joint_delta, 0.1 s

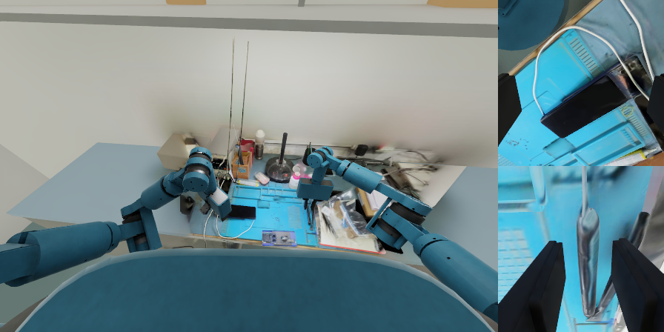R joints 149 -82 22 57 67 -95 -130, 477 -278 32, -25 3 -97, -10 -99 0, 26. L joints -123 -97 156 -111 -34 126 138, 371 136 176, 0 0 -100, 68 73 0, 72. Torso joints 295. Base. Head 0 48. Camera 57 2 782, 68 2 -74, 2 -100 -1

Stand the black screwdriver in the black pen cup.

R492495514500482494499496 B500500500 E500500
